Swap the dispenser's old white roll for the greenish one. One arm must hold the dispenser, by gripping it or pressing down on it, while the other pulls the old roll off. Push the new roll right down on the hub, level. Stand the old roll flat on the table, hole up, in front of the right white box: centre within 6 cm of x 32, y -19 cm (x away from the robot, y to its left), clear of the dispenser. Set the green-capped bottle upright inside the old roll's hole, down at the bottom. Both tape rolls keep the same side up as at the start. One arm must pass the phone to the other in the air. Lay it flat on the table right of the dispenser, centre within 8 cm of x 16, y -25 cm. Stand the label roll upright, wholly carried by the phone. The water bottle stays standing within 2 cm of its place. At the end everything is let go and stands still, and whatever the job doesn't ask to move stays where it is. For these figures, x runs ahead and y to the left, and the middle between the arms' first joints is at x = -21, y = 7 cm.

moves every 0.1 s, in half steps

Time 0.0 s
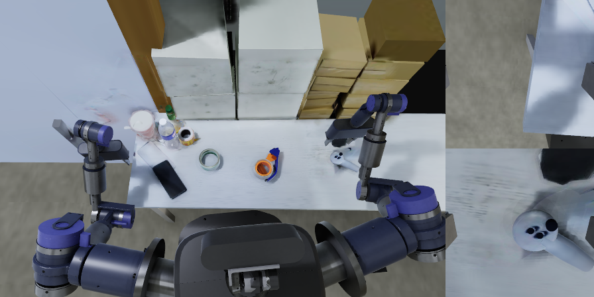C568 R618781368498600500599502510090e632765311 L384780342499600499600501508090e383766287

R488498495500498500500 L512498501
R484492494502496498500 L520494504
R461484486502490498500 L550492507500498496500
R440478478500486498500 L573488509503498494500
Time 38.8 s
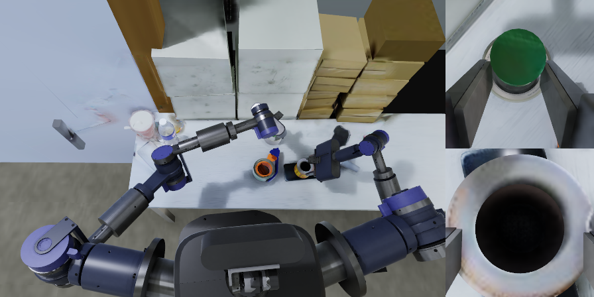C568 R584795344456589507513498599059e663765276 L552776384531591527565500424032e451713323

R500508500 L502558500
L500540498
L500524498e493494507
L500514500e491486511
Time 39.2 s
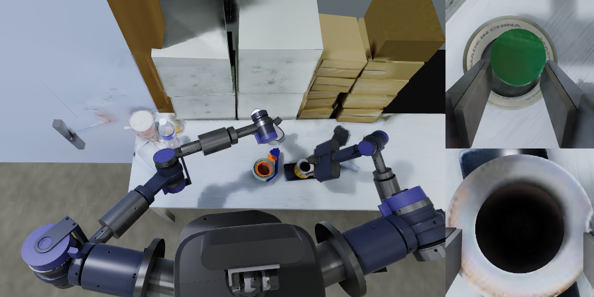C568 R584796344456589507513498599059e663765275 L553786383531592526565500424032e451715321

Re510494503 L496506504
Re510494503
hold
hold
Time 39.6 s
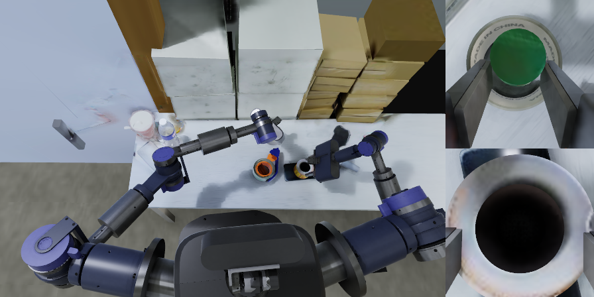C568 R584796344456589507512498599059e664765275 L553787383531591526565500424032e451714322

hold
R500500500500500500529 L500500500500498500527
R500500500500500500529 L500500502500498500527
R500500500500500500516 L500500500500500500513
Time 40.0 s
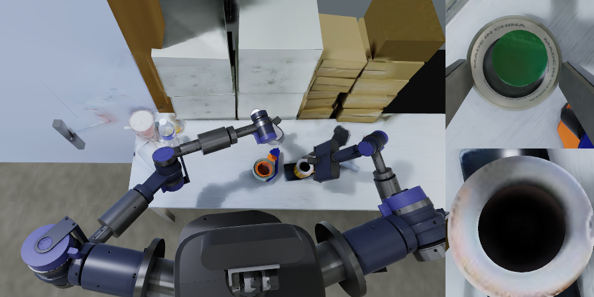C568 R584796344456589507512498599088e664765275 L553787383531591527566500425058e451714322

hold
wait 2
R504492498 L496490498
R508484499 L493478493
R516468498 L481458486
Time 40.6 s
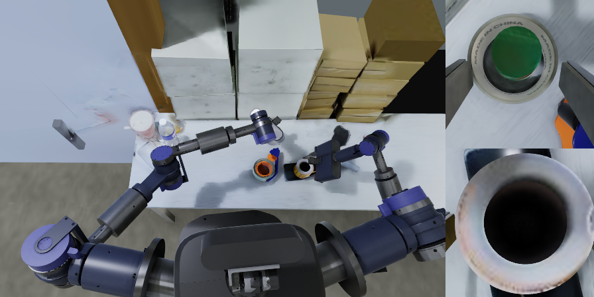C568 R585794343456590506512499599088e665764276 L551783382530592526565500424058e448714324

R524454498 L472440481
R533446507 L446446474e423490543
R543440514 L425454470e403498542
R544442519 L420464472
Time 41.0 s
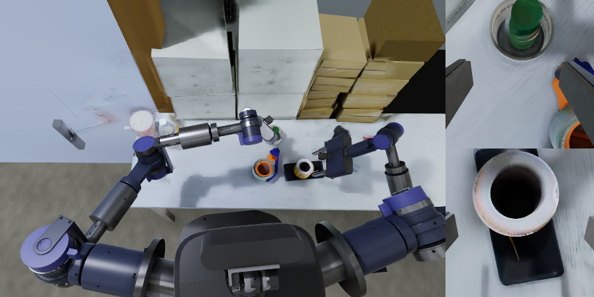C568 R592784344456589506512500599088e669761280 L542773377531591527565500424058e435713331

R544446521 L428468473
R531464515 L452482481
R519476510 L469490491
R510490505 L486494497
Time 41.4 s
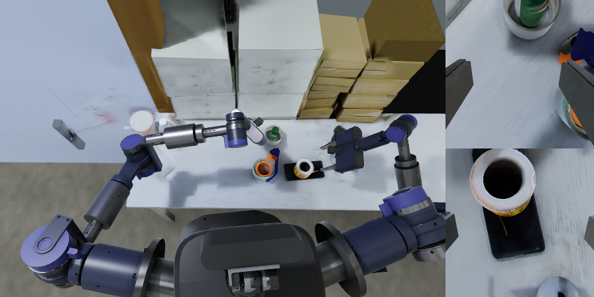C568 R599776347456589506512499599088e672758286 L531768372530591527565501424058e424715334

L496498500
hold
hold
hold
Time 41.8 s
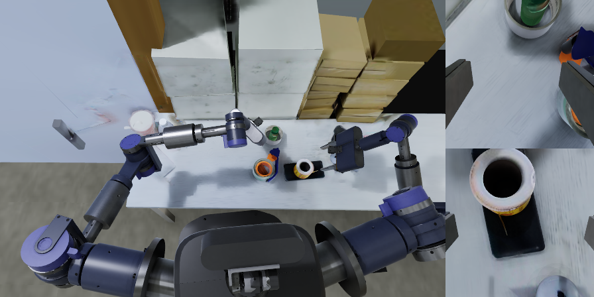C568 R599776347456590506512499599088e672758286 L531768372530591527565501424058e423715334

hold
hold
hold
hold
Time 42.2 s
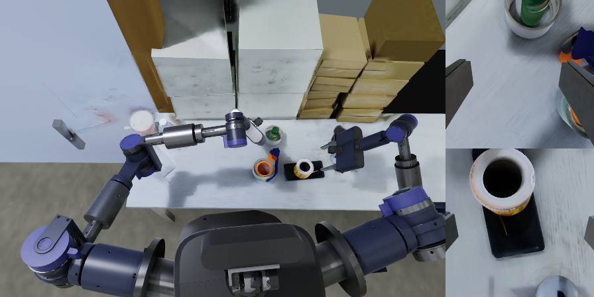C568 R599776347456590506512499599088e672758286 L531768372530591527565501424058e423715334

hold
hold
hold
hold
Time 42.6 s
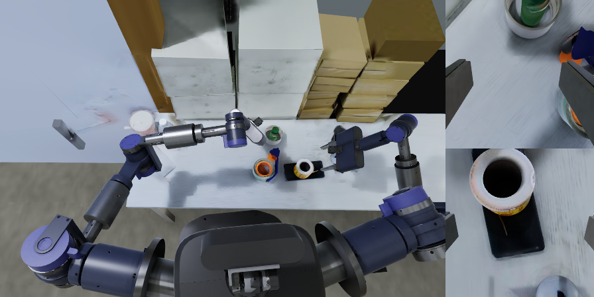C568 R599776347456590506512499599088e672758286 L531768372530591527565501424058e423715334

done
